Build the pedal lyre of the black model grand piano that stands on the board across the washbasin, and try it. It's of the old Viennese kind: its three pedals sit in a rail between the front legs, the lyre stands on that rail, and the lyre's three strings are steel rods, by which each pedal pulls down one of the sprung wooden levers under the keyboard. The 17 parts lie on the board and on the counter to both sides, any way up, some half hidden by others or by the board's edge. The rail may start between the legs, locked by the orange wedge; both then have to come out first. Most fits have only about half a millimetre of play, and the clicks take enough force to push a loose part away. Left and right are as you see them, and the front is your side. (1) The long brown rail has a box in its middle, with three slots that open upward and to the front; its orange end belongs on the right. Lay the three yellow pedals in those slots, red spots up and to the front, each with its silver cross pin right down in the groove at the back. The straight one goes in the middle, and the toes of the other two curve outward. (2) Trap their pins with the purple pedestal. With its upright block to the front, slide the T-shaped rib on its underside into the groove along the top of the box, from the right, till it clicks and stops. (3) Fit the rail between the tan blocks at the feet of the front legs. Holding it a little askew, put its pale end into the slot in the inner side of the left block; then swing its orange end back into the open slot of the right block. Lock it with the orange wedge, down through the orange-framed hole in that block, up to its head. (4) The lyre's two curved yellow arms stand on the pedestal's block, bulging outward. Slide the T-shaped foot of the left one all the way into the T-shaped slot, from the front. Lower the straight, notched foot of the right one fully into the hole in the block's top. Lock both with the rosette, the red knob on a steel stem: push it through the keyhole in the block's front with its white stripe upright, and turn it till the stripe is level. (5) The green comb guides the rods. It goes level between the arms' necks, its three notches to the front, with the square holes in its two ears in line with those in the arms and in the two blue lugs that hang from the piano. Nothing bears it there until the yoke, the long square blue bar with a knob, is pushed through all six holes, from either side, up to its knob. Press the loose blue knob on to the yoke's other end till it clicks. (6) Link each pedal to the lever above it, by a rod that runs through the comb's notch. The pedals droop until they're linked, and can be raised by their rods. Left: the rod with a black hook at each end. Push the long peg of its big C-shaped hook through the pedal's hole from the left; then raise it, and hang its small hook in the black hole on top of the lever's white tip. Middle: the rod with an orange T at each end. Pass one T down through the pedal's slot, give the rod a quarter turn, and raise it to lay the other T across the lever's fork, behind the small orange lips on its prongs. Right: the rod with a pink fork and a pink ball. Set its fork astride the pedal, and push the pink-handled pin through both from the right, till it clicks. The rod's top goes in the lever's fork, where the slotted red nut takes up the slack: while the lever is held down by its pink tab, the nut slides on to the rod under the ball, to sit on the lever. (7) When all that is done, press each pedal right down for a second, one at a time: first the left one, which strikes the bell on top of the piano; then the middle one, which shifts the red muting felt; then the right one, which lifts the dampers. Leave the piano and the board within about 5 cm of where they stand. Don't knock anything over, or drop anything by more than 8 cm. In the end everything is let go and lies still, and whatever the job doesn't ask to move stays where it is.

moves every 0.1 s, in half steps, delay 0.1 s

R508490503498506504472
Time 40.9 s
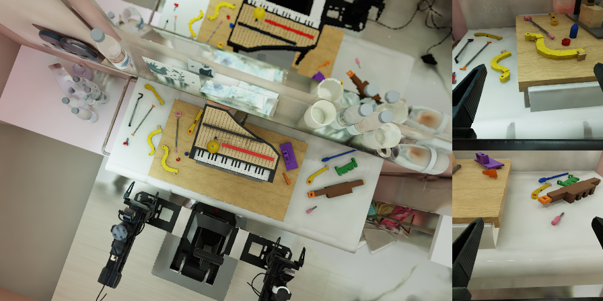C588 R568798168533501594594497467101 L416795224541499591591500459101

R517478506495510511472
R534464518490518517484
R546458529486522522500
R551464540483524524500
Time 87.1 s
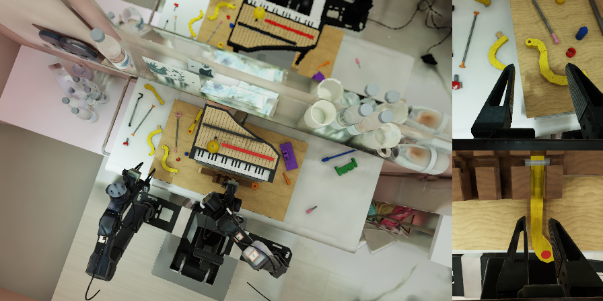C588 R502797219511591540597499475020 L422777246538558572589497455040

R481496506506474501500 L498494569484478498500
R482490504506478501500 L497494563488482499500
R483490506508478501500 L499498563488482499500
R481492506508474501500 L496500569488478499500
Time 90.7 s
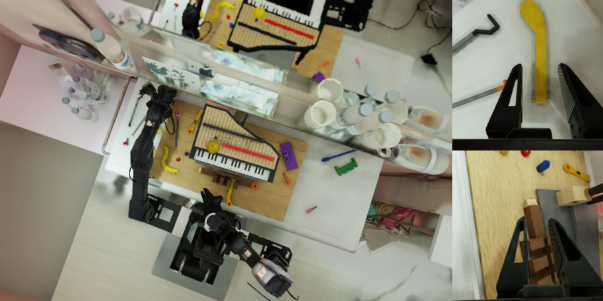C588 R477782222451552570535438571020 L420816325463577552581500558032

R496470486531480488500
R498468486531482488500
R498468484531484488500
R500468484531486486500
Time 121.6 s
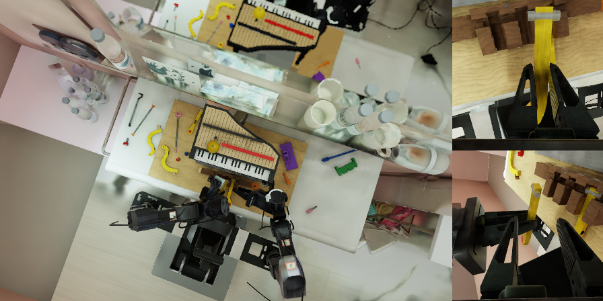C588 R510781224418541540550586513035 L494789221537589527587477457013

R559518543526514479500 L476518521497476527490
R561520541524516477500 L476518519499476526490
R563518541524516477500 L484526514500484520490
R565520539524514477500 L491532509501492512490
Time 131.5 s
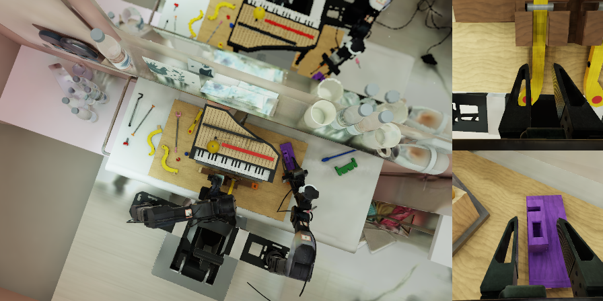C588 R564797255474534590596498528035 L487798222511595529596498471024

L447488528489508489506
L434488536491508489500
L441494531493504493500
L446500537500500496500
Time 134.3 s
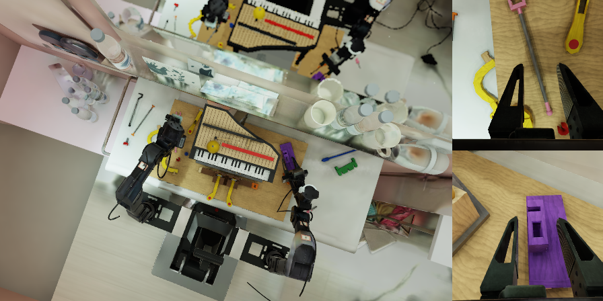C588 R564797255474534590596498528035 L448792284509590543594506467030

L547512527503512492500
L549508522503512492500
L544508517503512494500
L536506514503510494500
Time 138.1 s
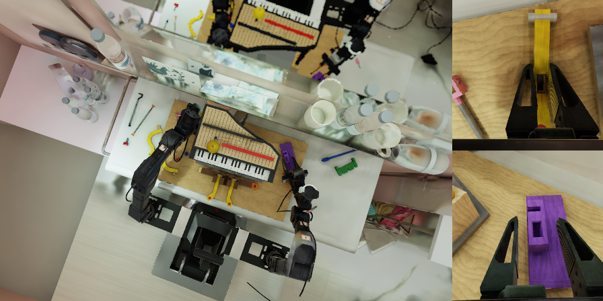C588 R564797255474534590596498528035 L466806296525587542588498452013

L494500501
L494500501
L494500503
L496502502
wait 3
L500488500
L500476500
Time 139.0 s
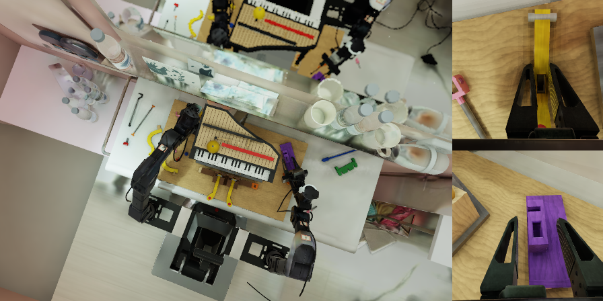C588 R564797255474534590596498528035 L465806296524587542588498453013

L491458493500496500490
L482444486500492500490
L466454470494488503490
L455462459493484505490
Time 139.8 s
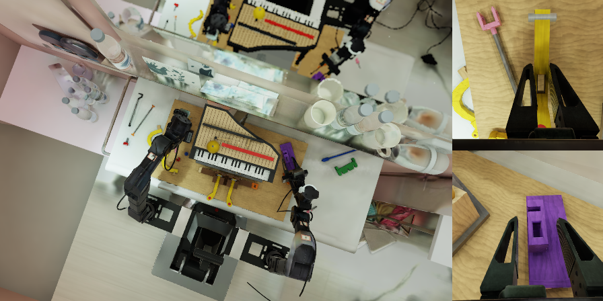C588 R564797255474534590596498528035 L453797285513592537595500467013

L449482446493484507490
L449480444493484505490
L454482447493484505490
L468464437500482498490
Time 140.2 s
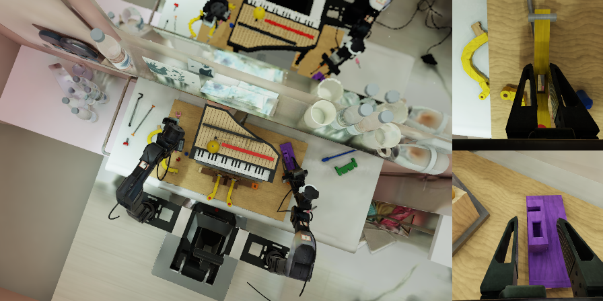C588 R564797255474534590596498528035 L443794274504595532598503479013

L485448423505482489490
L498430412512484479490
L502424411515484474490
L514448416508492479490
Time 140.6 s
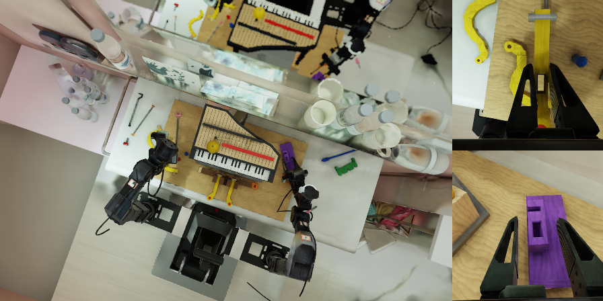C588 R564797255474534590596498528035 L440782257509592537600492496013

L527472424500500484490
L526490447495504493490
L533502454492508499490
L545508450490510501490
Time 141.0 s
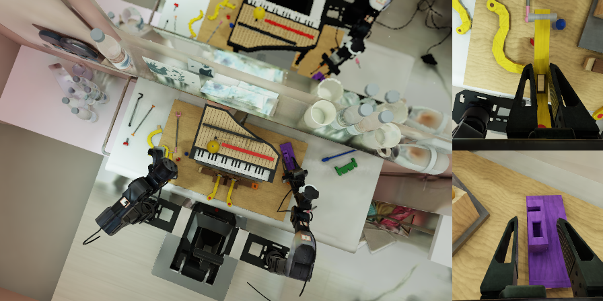C588 R564797255474534590596498528035 L445779245515592535599485497013

L552512448490512501490
L550514442490512503490
L545514436489512505490
L541512437491512505490
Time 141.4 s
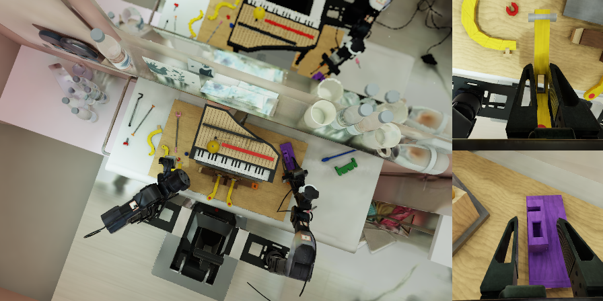C588 R564797255474534590596498528035 L453782236515595528599487493013

L543512441495512507490
L545512440497514508490
L541510451499512506490
L552510476506510503490
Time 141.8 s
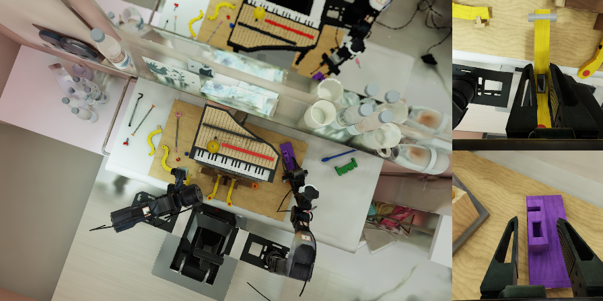C588 R564797255474534590596498528035 L460784224512596523599491487013

L566510496514508502490
L572512500516508500490
L576514499518508498490
L576514499520508498490
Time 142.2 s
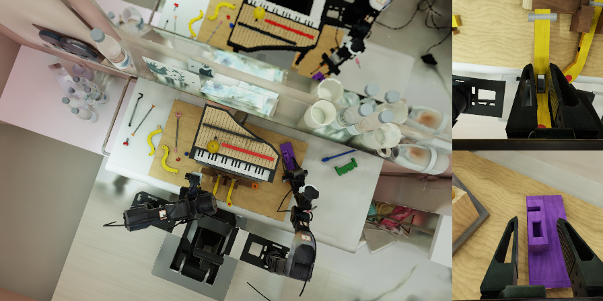C588 R564797255474534590596498528035 L472787224510594532598496481013

L578514499520508498490
L550510496510504497490
L547512492510504497490
L551508492513504494490
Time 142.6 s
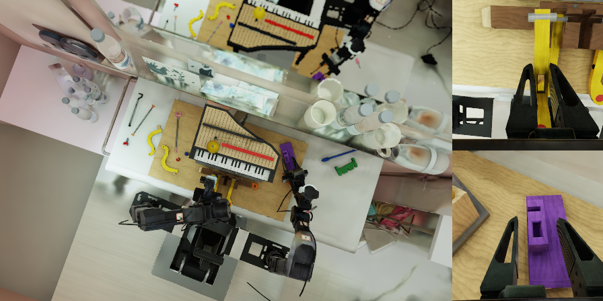C588 R564797255474534590596498528035 L483790224512590542597498477013

L557514489513506494490
L547514490510504499490
L531506492506502497490
L521508491504502498490
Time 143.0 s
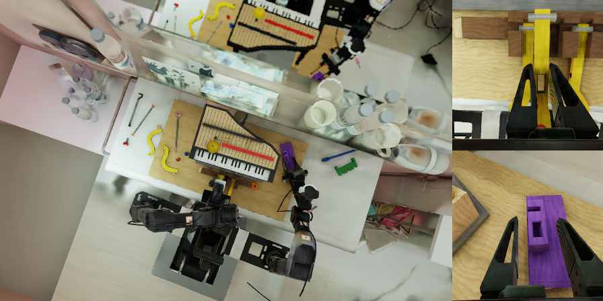C588 R564797255474534590596498528035 L493793223514586550597499474013

L515514492504502498490
L515514492504502498490
L511512493
L511510495504502500490
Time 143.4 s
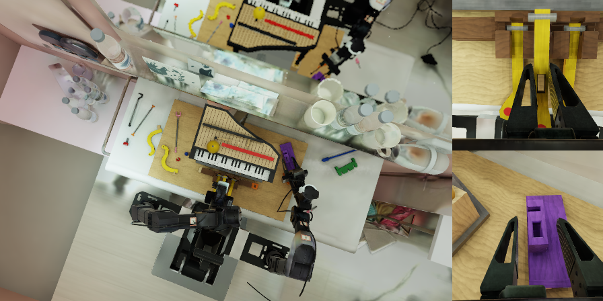C588 R564797255474534590596498528035 L495795223516584551596498474013

L511510495
L507512493
L504514496
L502508496
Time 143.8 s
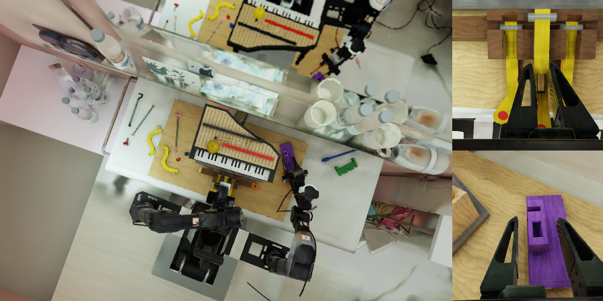C588 R564797255474534590596498528035 L496797223515584553596499473013

hold
L502496498
L504494498
L504494498
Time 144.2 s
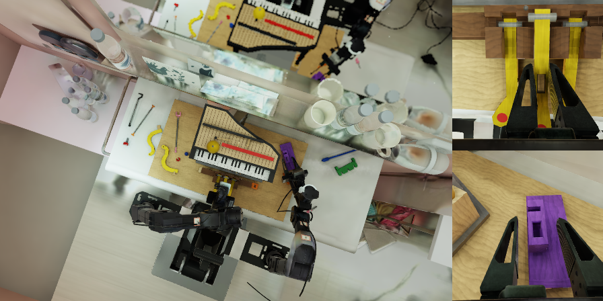C588 R564797255474534590596498528035 L496799223514584553596500473013

L502494498
L502496498
L502496498
L502494498
L504494498
L504494498
L502494498
L502496498
L502496498
L502494498
L502494498
L502494498
L504494498
L504494498
L502496498
L502496498
L502496498
L504494498
L504494498
L502494498
L504494496502502496490
L505490493503504494490
L505490489501506494490
L505492491
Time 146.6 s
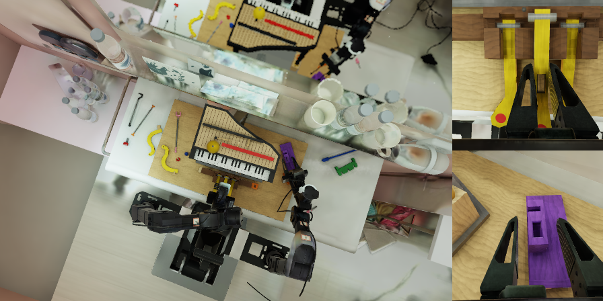C588 R564797255474534590596498528035 L496798222517583553596498472013

L504494496
L504494496
L504494496
L502496496
L502496496
L504494496
L504494496
L502496496
L502496496
L504496496
L504494496
L504494496
L502496496
L502496496
L504496496
L504494496
L504494496
L504496496
L502496496
L502496496
L504494496
L504494496
L504496496
L504496496
L502496496
L504500496500500500490
L504506496
L504508496500500500490
L504510496
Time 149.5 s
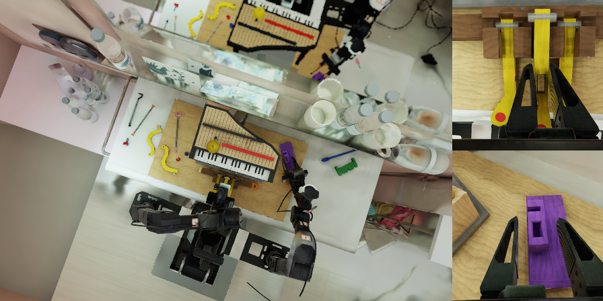C588 R564797255474534590596498528035 L496799222517583553596498472013

L504510496
L502510498
L502510498
L502512500
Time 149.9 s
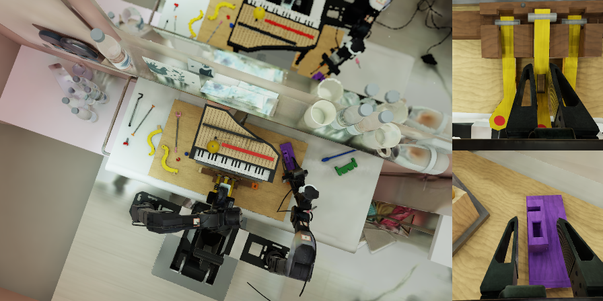C588 R564797255474534590596498528035 L496801222516583554596499472013

L502510500
L504508498
L504506500
L502502498
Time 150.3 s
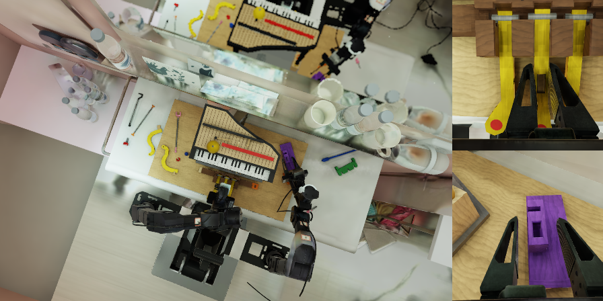C588 R564797255474534590596498528035 L496803222516583554596499472013

L502500498
L502496498
L502496498
L502496498
L502496498
L502496498
L502496498
L502496498
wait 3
L502498498502500500514
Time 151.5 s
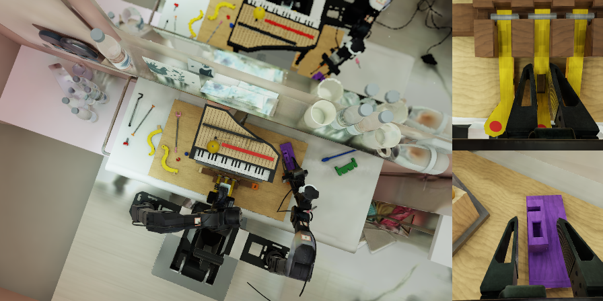C588 R564797255474534590596498528035 L496804222517583554596499472013

L502496496500502500507
hold
hold
L499494494
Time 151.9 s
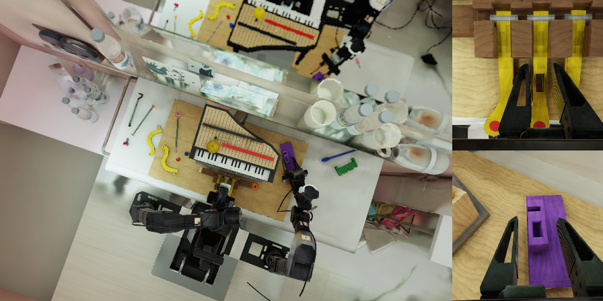C588 R564797255474534590596498528035 L497803222517583554596498472020

L499488492502500500500
L496482486
L496476484
L496474482
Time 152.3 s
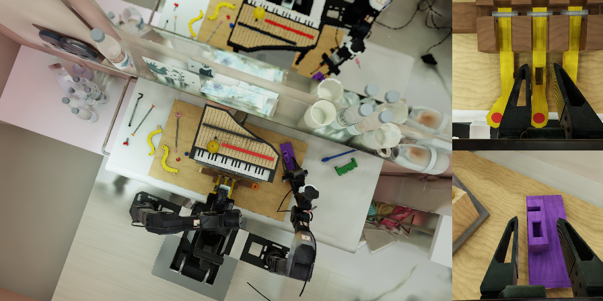C588 R564797255474534590596498528035 L496801220517582554596499471020

L498476482
L499488488
L500496496
hold
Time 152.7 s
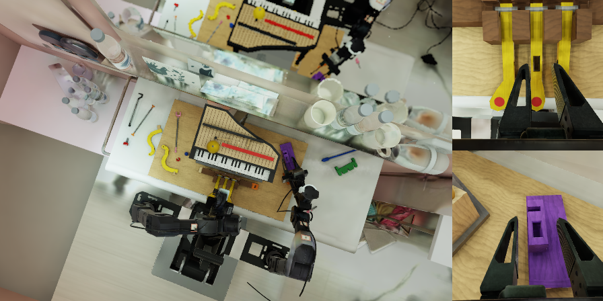C588 R564797255474534590596498528035 L496797218518582554596498471020

hold
R493504513
R487508528502498498500
R484516534
R486520532
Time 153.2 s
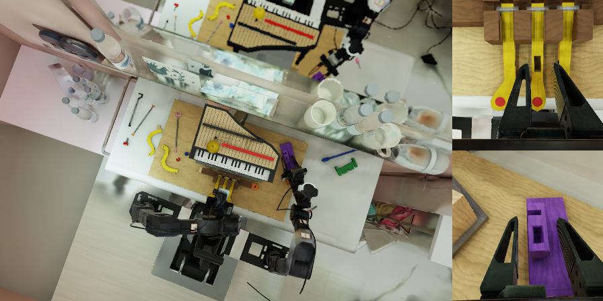C588 R563798258474534590596498528035 L495797218518582554596498471020

R489522525
R492516517
R494510515
R494508515
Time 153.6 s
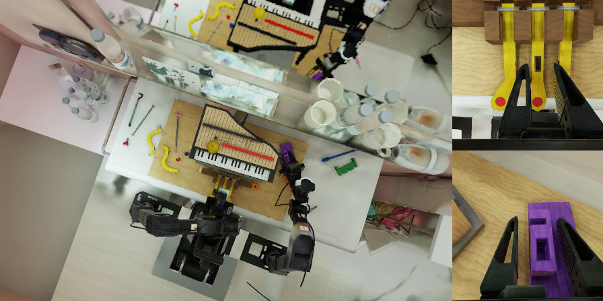C588 R562801261474535590596497529035 L495797218518582554596498471020

R492508517
R493508513
R493506513
R493504513
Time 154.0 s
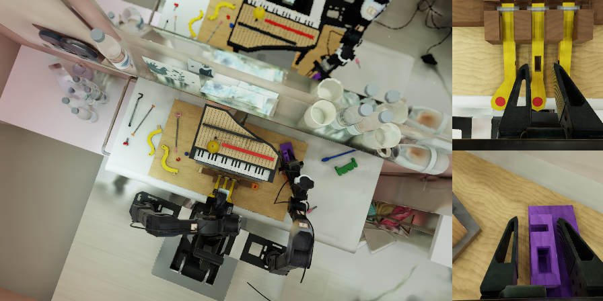C588 R561803264474535590596497529035 L495797218518582554596498471020

R493502509500500502473
R495500505500500502473
R496498504502500500485
R496498502502500500490
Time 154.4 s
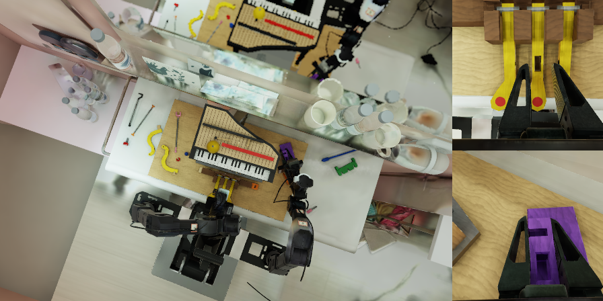C588 R561803265474535590596498529018 L495797218518582554596498471020

R496498502500500500490
R496498502500500500490
hold
hold
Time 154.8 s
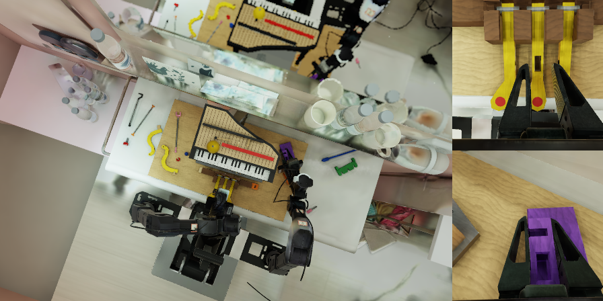C588 R560803265474534590596498528018 L495797218518582554596498471020

hold
hold
hold
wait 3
R502486500 L491504507495502505481
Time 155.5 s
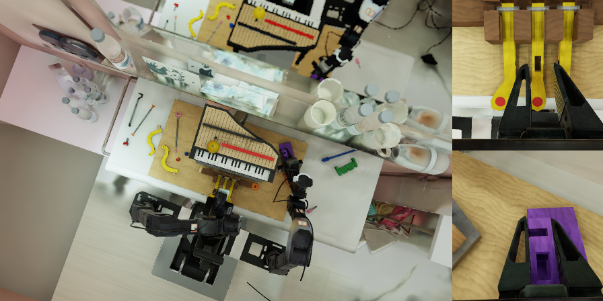C588 R560803265474534590596498528018 L495797218518582554596498471020

R502474498 L482510514489506507481
R501458490500496498490 L467508524481512510494
R498446482502490496490 L455502531475516509500
R488454463499478494490 L449492530474518503500
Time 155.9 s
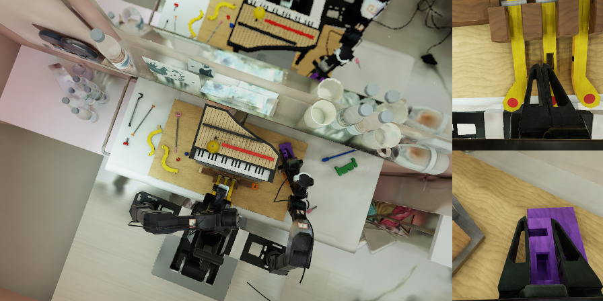C588 R559800264472537589595498531018 L491799219516589544593502463000

R479470444495472493490 L449492528474520501500
R478480432493470495490 L450492520477522497500
R476478428494468497490 L454492517479522494500
R486482449498480498490 L465492510485514496500
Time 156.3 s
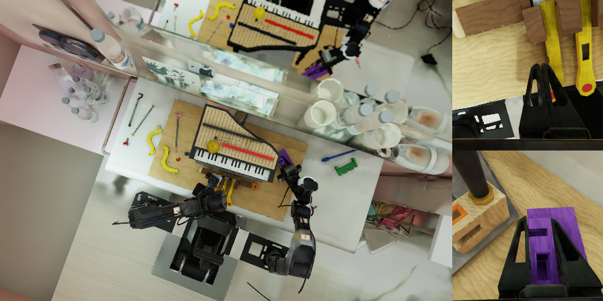C588 R553796252453543577584497553018 L481798223521595521584493446000

R486480451500482500490 L471492509489512493500
R479478438500474502490 L470492503487520489500
R483482442498478502490 L469490508489514489500
R483476444500480502490 L470488505491512489500
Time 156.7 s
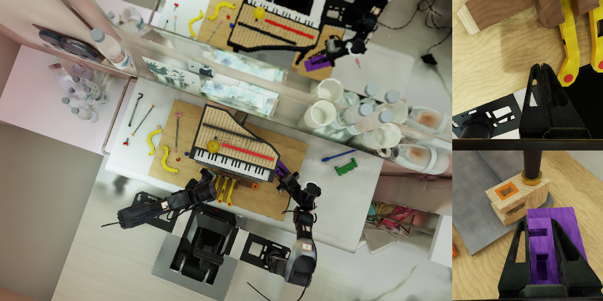C588 R549793242441544568575499566018 L475797224528596509577484438000

R476474436503476506490 L472488501490518487500
R477474442503478506490 L472488501490516487500
R464482450502476504490 L470486501492516483500
R447488456504470504490 L470486498493520479500
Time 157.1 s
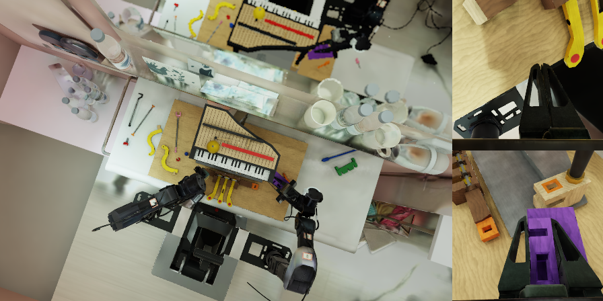C588 R544791233430541558564501577018 L471795223536593499567474430000

R456492469502476504490 L474488499496512484500
R453502473500474504490 L475486497498512484500
R440508473502470504490 L477484493499520478500
R451512480500476502490 L479486496500512482500
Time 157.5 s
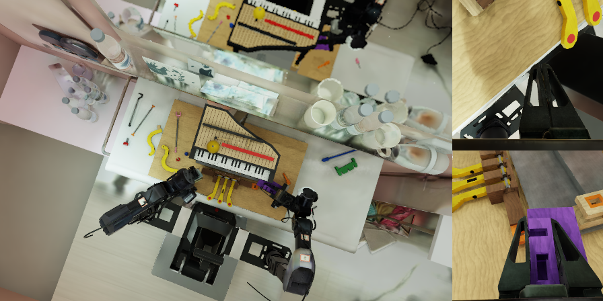C588 R535790226419538545549500587018 L466793222546588490553464423000

R451516476498476502490 L482488502502512480500
R442518469498472504490 L486488502505520473500
R457512477498480504490 L486494504504510483500
R469520492498490502490 L500504516508510485500
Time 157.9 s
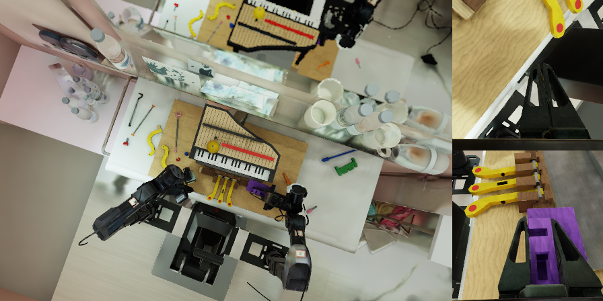C588 R525792222412537531533500594018 L463791221557581485537458417000

R472528499500494502490 L516514530512518479500
R474530499 L515520541515518476500
R482526498 L513524545517518476500
R492516499 L507522543517518476500
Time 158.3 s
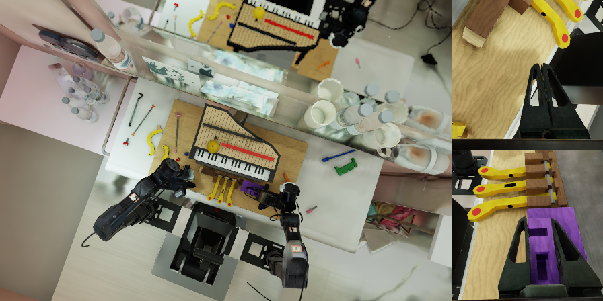C588 R520796222411535528530500596018 L465793227567572484519462409000

R496506498 L505522544520516478500
L501520544522512477500
L499518542522512477500
L493518541524512477500
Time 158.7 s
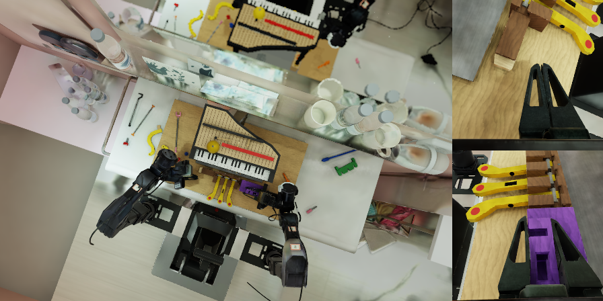C588 R519797221411535527529501596018 L467796235577562485501475403000

L491518539525512477500
L490520533524508481500
L489520529520506484500
L492512517511504491500
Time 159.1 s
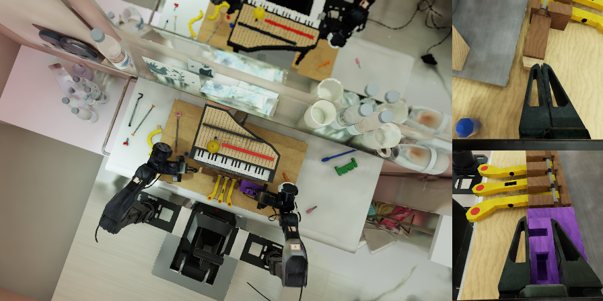C588 R519797221411535527529500596018 L466799242584552487489493401000

L497516508504500498500
L502516502504502498500
L504520500504502498500
L504518500
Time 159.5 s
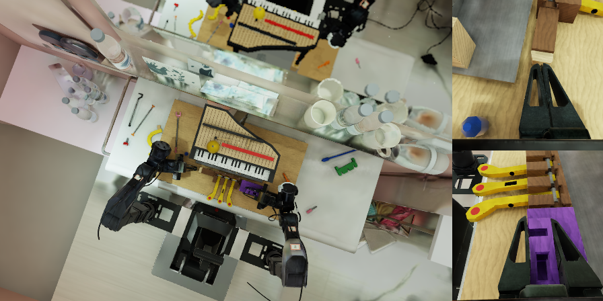C588 R519797221411535527529500596018 L466803244586550489488498401000

L502512498
L502512498
L502514500
L502516500
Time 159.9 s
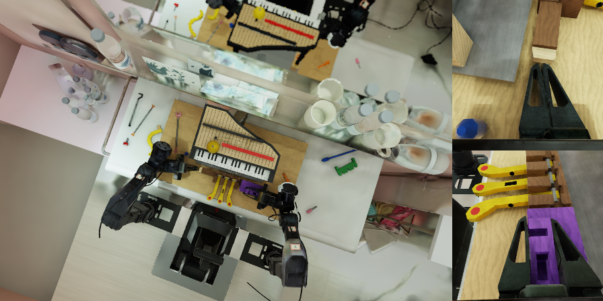C588 R519797221410535527529500596018 L466805244586550489488499401000

L502510498
hold
hold
hold
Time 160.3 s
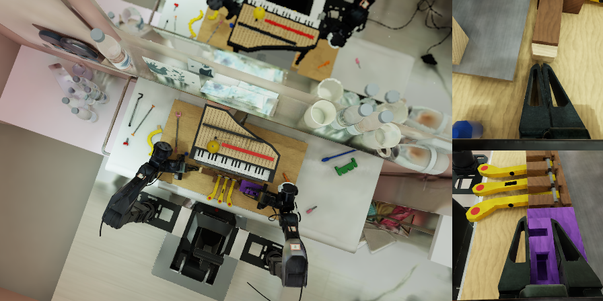C588 R519797221411535527529500596018 L467806244586550489488498401000

hold
L502500502
L508502501
L508504501
L504504500
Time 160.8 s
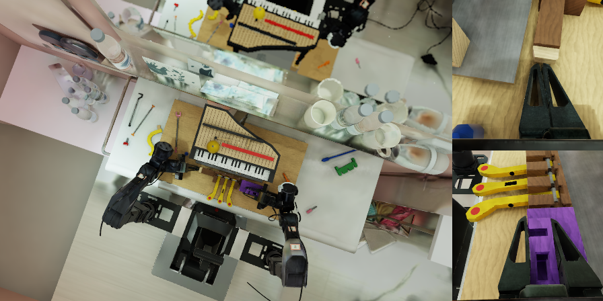C588 R519797221411535527529500596018 L468807244586550489488499401000

hold
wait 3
R498502502
R495502505
R493502505
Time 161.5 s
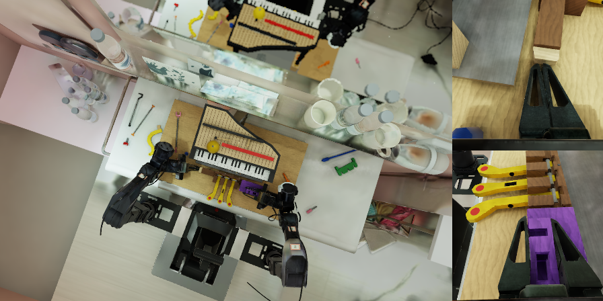C588 R519797222410535527529500596018 L468807244586550489488499401000

R496502502
hold
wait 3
R498502500500500502490
R496500500
